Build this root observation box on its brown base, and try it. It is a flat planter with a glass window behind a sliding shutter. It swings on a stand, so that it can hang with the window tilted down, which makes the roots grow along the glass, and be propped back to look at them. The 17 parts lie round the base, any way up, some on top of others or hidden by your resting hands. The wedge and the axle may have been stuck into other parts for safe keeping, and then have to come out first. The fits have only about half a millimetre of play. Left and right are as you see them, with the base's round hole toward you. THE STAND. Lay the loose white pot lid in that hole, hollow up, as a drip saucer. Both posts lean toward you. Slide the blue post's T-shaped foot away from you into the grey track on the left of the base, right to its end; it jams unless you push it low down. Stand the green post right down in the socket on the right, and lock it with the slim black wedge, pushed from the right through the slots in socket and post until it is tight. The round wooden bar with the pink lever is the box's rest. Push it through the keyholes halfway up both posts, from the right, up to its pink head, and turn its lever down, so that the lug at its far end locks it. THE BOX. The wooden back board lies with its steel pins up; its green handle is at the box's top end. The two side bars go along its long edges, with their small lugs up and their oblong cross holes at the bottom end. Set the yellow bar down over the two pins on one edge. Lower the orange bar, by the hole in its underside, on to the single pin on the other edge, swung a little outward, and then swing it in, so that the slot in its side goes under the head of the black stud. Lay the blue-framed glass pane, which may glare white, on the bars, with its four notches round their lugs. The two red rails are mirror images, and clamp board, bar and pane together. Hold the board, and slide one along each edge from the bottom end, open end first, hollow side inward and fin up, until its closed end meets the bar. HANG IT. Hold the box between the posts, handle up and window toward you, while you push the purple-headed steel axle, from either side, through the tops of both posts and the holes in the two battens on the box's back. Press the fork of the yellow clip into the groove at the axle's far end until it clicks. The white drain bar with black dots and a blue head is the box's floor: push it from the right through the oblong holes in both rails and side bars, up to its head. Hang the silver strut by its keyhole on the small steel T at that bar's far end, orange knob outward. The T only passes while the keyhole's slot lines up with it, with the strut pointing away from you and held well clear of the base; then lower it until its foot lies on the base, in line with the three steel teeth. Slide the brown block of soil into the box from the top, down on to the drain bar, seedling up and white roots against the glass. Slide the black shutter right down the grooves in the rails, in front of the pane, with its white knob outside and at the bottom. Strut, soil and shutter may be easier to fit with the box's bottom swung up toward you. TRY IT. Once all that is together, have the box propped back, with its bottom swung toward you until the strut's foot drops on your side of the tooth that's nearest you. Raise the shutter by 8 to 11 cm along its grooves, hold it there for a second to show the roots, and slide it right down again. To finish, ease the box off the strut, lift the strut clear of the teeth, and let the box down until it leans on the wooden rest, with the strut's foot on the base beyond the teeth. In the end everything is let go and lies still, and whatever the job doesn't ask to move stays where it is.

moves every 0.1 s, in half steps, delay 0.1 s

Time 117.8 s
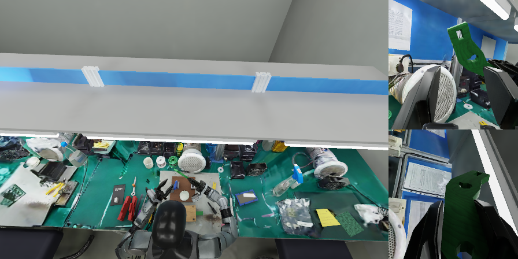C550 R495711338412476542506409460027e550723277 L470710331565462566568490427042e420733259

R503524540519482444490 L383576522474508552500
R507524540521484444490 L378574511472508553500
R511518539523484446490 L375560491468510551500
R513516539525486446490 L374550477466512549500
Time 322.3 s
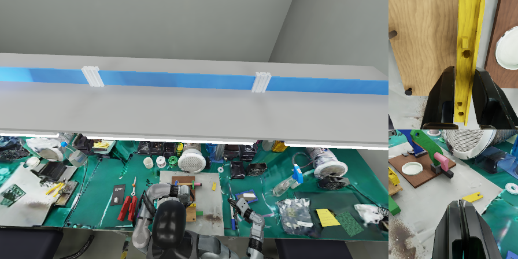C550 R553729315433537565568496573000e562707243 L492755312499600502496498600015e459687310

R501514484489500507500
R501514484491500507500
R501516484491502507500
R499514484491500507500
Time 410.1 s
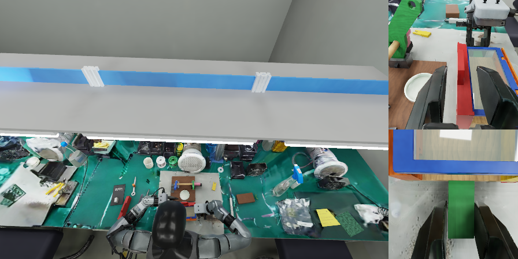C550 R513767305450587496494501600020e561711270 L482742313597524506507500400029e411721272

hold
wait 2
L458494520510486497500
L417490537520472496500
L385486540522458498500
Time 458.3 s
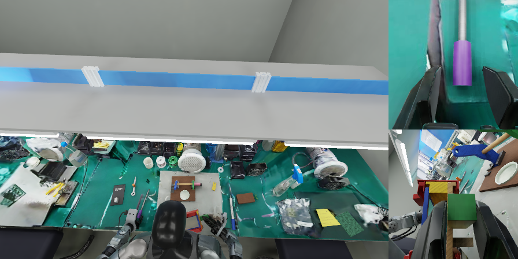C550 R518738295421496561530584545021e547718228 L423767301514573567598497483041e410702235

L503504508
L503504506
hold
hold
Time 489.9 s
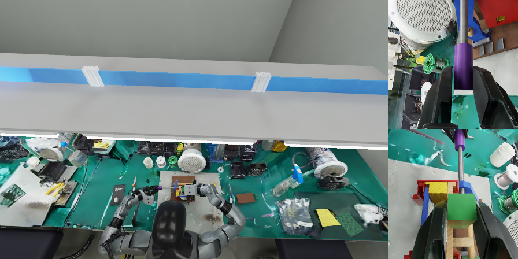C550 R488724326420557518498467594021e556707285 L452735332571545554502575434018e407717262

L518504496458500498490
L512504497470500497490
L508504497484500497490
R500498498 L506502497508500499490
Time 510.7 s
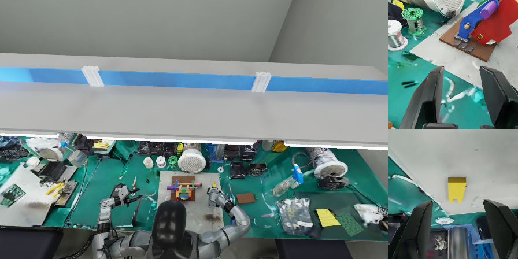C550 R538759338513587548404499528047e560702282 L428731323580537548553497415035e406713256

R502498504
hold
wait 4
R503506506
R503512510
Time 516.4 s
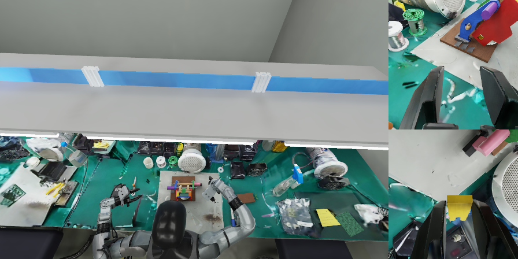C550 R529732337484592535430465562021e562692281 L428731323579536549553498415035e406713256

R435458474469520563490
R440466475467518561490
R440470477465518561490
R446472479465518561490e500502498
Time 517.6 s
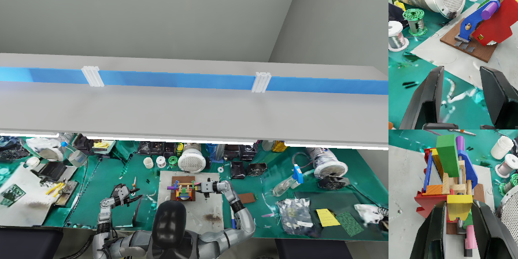C550 R507721328415552511496473596021e563697278 L428731323579536549553498415035e406713256

R500490502501502506490
R500492502
R500492502
R500492502
R500492502
R500492502
R500494502
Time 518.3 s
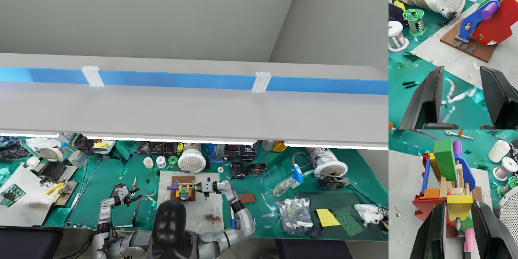C550 R507721328414550511497473596021e562698278 L428731323579536549553498415035e406713256

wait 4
R500502500
R500506502
R500508502
R500510502
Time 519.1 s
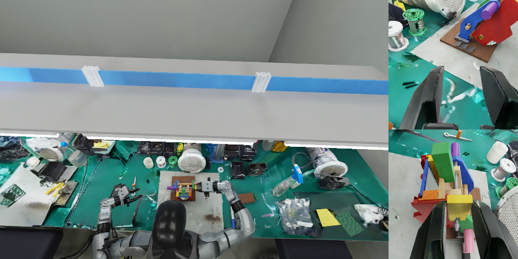C550 R507720328413548512498473596021e562698278 L428731323579536549553498415035e406713256

R500512502
R500514502
R498516502500502498490
R498514500
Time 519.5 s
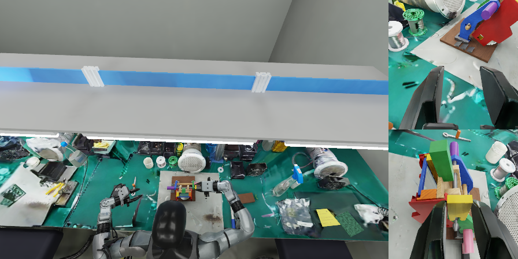C550 R507721329413548513499472596021e562699278 L428731323579536549553498415035e406713256

R498510498
R498508496
R500506498
R500506498
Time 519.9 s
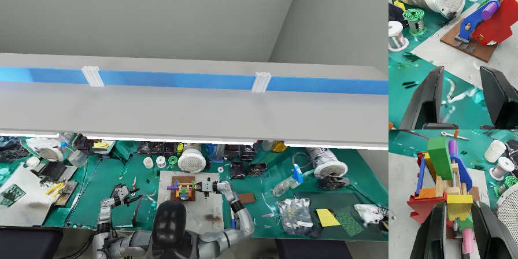C550 R507722329413548514500472596021e562699278 L428731323579536549553498415035e406713256

R500506498
R500506498
R500506498
R500504498
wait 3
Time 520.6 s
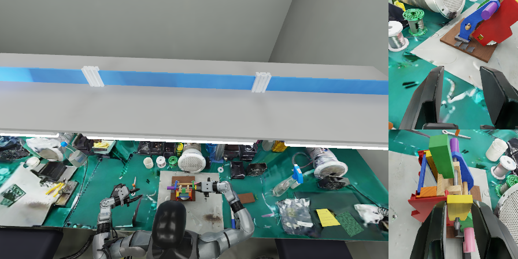C550 R507722329414548513499472596021e562699278 L428731323579536549553498415035e406713256

hold
hold
hold
hold
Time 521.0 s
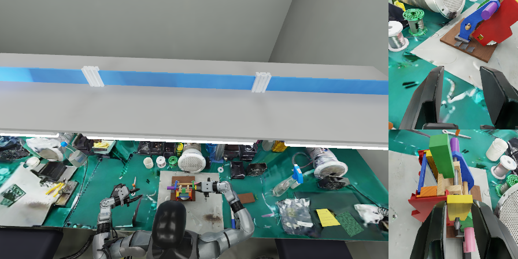C550 R507722329414549513499473596021e562699278 L428731323579536549553498415035e406713256

hold
hold
hold
hold
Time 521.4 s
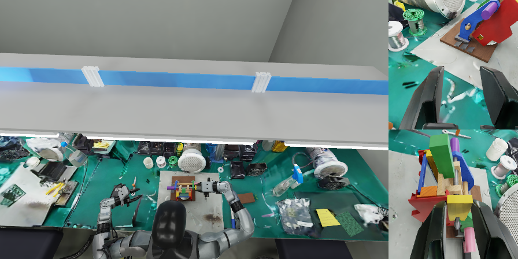C550 R507722329414549513499473596021e562699278 L428731323579536549553498415035e406713256

hold
hold
R498500498502498500490
hold
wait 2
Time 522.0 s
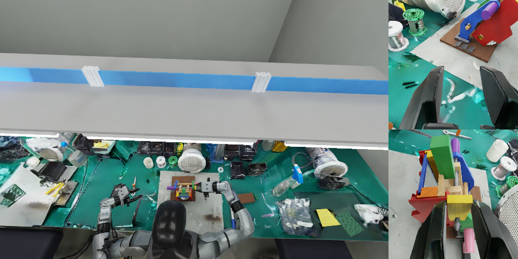C550 R506722329414549513498472596021e562699278 L428731323579536549553498415035e406713256

hold
R500504502
R500508502
R502508504
R502508504
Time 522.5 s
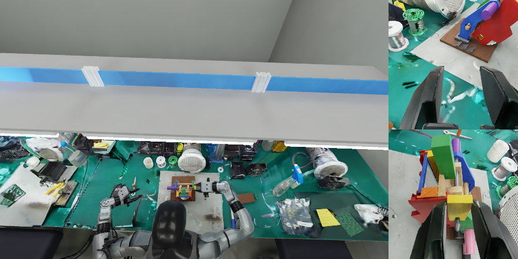C550 R506723329413548512498471596021e562700278 L428731323579536549553498415035e406713256

R502508504
R502508504
R502508504
R502510504
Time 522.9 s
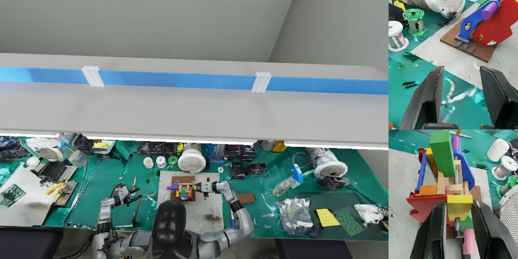C550 R506724329413548512498471596021e562700279 L428731323579536549553498415035e406713256

R502510504
R502508504
R504508502
R504508502
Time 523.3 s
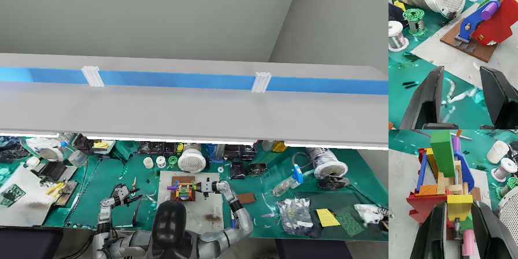C550 R506724329413548512497470595021e562701279 L428731323579536549553498415035e406713256

R504508502
R504508502
R504510502
R504508502
R504508502
R504508502
R504508502
R502508502
R502508502
R502508502
R502506500
R502506500
R502506500
R504510502
R504514502496504496490
R504516502496504496490
R506518501496504496490
R506518501496504496490
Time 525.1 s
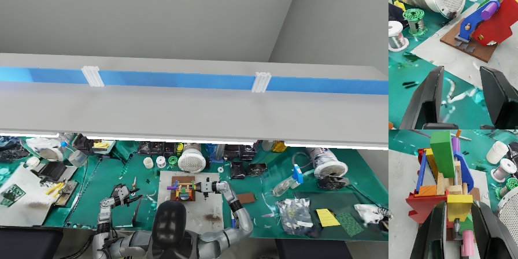C550 R506724330413547512497470595021e561701279 L428731323579536549553498415035e406713256

R506522503496504496490
R506524503494504497490
R508526503494504497490
R510524503494506495490
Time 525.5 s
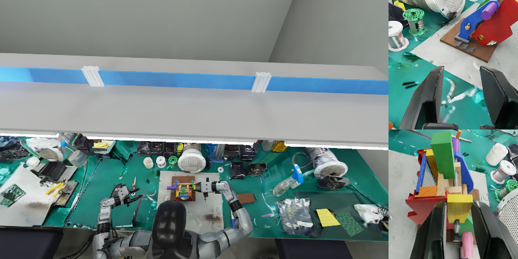C550 R505724330412546512496469595021e561701279 L428731323579536549553498415035e406713256

R510524505494506495490
R510524503494506495490
R512522505494506495490
R512522505493508493490
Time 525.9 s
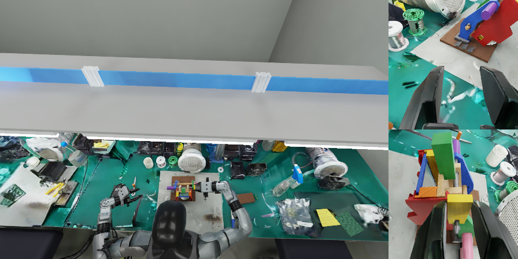C550 R505724330412546511496468595021e561702279 L428731323579536549553498415035e406713256

R512524503493508493490
R512524503493508493490
R512522505493508493490
R512524505491508493490
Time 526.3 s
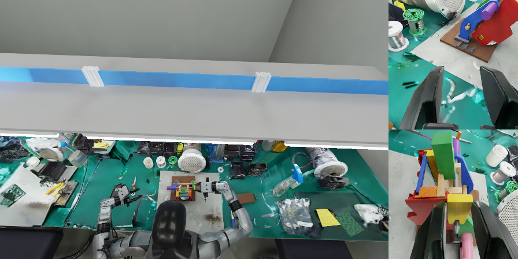C550 R505724330412546512496468595021e561701279 L428731323579536549553498415035e406713256

R512524503492508495490
R512522505494508495490
R512522505494508495490
R512524503491506493490
R510512501494506495490
R508500499494506497490
R508494495494506497490
R505486494494504499490
R504488496
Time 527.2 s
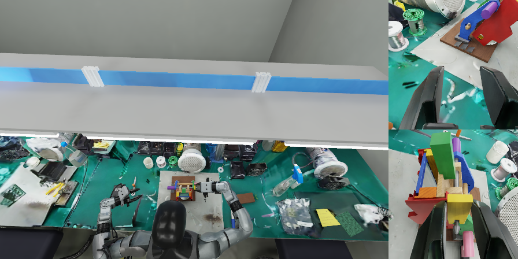C550 R506724329413548513498471596021e562701279 L428731323579536549553498415035e406713256

R500486496
R500486498
R500486498
R500486498
R500488498
R500488498
R500488498
R500488498
R500488498
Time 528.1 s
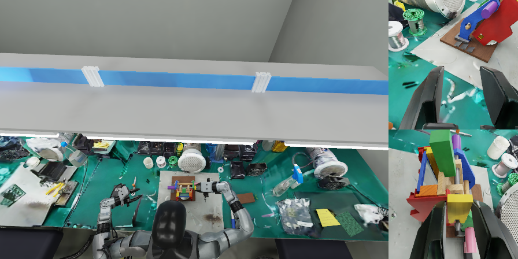C550 R506724329414549513499472596021e562700278 L428731323579536549553498415035e406713256

R500490500
R498492500
R498494500
R498496500
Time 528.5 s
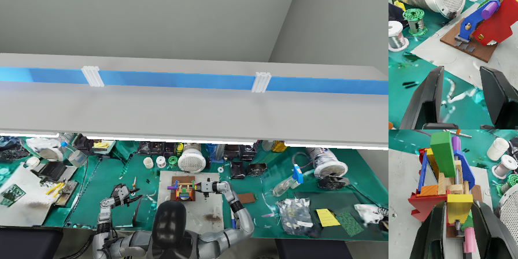C550 R507723329414549513498472596021e562700278 L428731323579536549553498415035e406713256

R498496500
R498496500
R498496500
R498496500
R498496500
R498496500
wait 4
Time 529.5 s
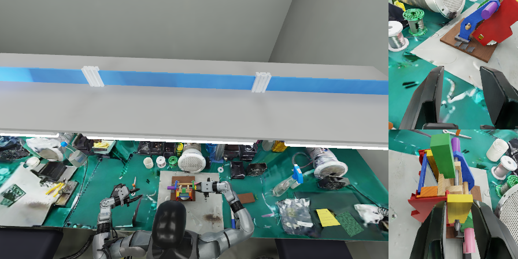C550 R507723329414549513499472596021e562699278 L428731323579536549553498415035e406713256

hold
hold
hold
hold
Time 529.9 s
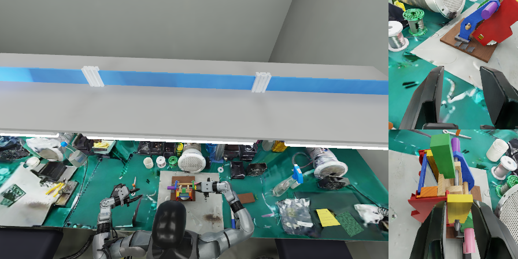C550 R507723329413548513499472596021e562699278 L428731323579536549553498415035e406713256

hold
hold
R498500500501498508490
R496500502503494514490
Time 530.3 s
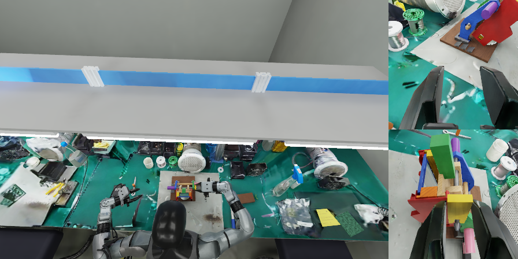C550 R506723329413548513498472596021e562700278 L428731323579536549553498415035e406713256

R498502502501496512490
hold
R502504498
hold
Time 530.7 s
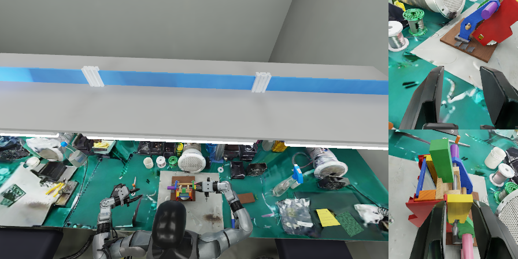C550 R506722329411543511498470595021e561702279 L428731323579536549553498415035e406713256

hold
hold
hold
hold
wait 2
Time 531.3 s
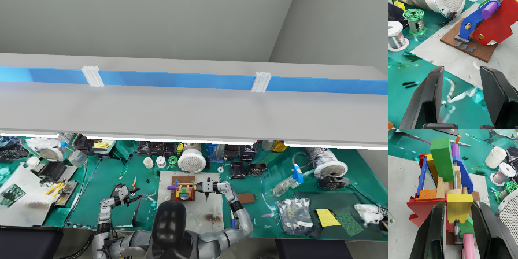C550 R506723329410543511498471596021e561702279 L428731323579536549553498415035e406713256

hold
R500502502
R500506502
R500506502
R500508502
R502512502
R502512502
